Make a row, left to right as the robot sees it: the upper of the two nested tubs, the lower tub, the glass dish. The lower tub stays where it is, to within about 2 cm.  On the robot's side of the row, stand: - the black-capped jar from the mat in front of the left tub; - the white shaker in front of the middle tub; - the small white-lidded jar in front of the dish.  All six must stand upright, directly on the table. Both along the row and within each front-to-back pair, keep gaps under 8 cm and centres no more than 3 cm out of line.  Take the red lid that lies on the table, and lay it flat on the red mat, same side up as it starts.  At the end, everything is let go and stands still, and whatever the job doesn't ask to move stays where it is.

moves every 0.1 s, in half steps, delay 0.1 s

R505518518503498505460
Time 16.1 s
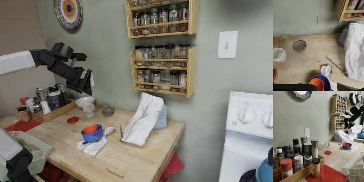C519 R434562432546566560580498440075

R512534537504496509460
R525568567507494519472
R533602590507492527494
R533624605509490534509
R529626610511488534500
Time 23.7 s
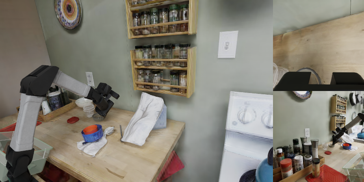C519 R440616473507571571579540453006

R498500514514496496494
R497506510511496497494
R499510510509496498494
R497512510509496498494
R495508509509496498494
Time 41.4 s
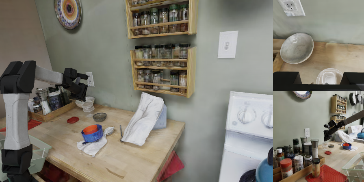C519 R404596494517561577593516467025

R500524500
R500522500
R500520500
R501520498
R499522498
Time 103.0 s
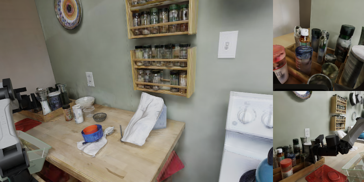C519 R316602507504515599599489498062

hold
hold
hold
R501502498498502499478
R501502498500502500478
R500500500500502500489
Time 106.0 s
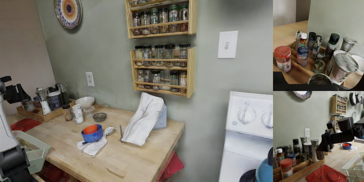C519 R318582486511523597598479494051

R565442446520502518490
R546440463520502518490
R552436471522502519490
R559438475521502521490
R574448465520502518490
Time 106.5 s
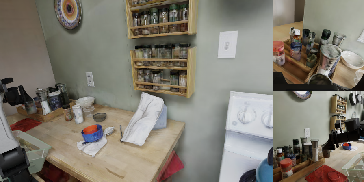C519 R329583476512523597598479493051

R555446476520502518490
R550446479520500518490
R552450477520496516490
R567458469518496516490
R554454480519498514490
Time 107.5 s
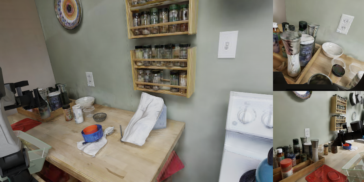C519 R359586465519524595597482485051

R549458487520492510490
R564464481520492510490
R550462485520494510490
R547462488521494508490
R547464488521492508490
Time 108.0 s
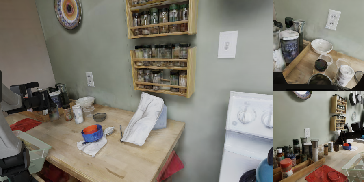C519 R371588461520524595597484484051

R561466484521492508490
R549464489521494506490
R544462492522492504490
R543464494522488504490
R561468490522488504490
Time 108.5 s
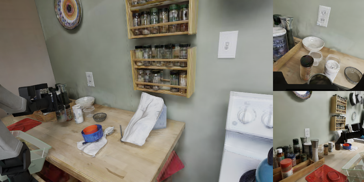C519 R384590458520525595598486483051

R548464493522492502490
R540464499522488502490
R539464503523486500490
R558464502523488500490
R543464502523490498490
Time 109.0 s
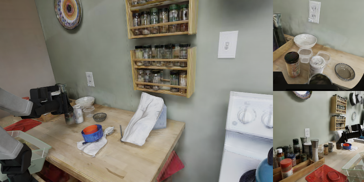C519 R402593455524525594597489478051

R537470508522488496490
R539480517520484495490
R557486518520486495490
R546476515520490495490
R528476518523488492490
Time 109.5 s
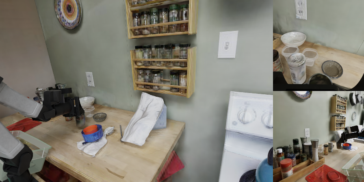C519 R415599454525528593597492476051

R511474526526486491490
R516482525526486491490
R522484517524492490490
R519474514524492488490
R507474512522492490490
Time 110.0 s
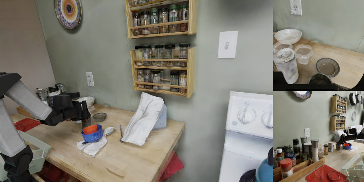C519 R419603457522525594598493479051

R498480508519492491490
R493484504517492492490
R492490500514492494490
R492496498512494493490
R491502495510494494490
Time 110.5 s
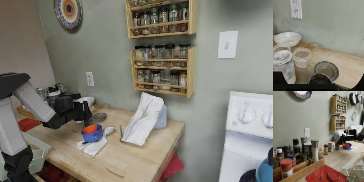C519 R420604459521519596598491480051

R491502495507496496490
R490502493503496497490
R490502491
R490502491
R491502489
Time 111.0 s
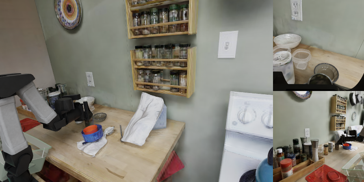C519 R420604459521516596598490480051

R490502491
R490502491
R491500493
R493502496
R495502496
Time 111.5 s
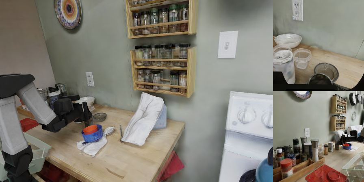C519 R420604458521516597598489481051

R497502497
R497502497
hold
hold
hold
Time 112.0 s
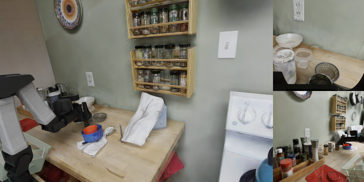C519 R419604458520516597598489481051

hold
R500502500499500502514
R499502502499500502513
R499500502499500502510
R503494503
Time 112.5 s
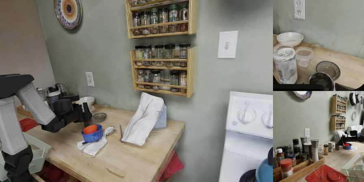C519 R418605458519518596598490482061

R505488504
R505488505505500497500
R505488505505500497500
R502472492505500497500
R499456481505500497500
R495438465
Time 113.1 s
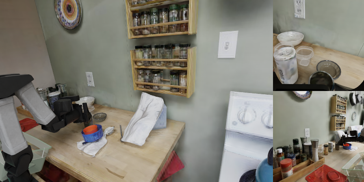C519 R418602457519516597598490482061

R492440454
R487450442493500502500
R486458434488500505500
R485472435483500508500
R485482444481498509500
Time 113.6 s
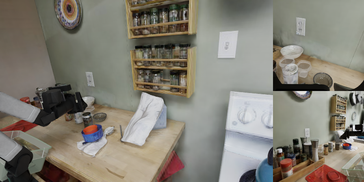C519 R417582447521506598597488480061

R487498459481498509500
R490500470483498508500
R495506482486498506500
R498508491489498503500
R501506498493500502500
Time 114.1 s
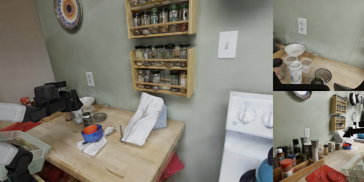C519 R415580441520514597598491481061

hold
R504494501
R504494501
R503492503
R503492503
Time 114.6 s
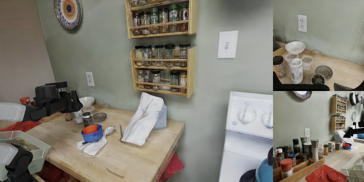C519 R415581441519516597598491482061

R504496501
hold
hold
hold
hold
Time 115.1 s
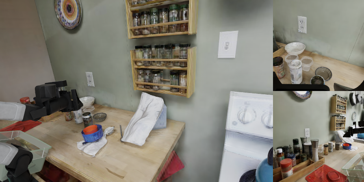C519 R415580442519515597598490482061

hold
hold
hold
hold
hold
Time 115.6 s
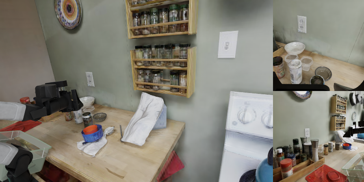C519 R416580441520515597598490482061

hold
hold
hold
hold
hold
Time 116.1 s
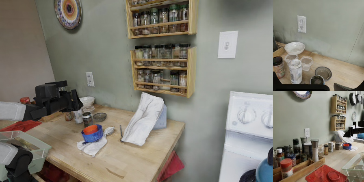C519 R416580441520515597598490482061

done
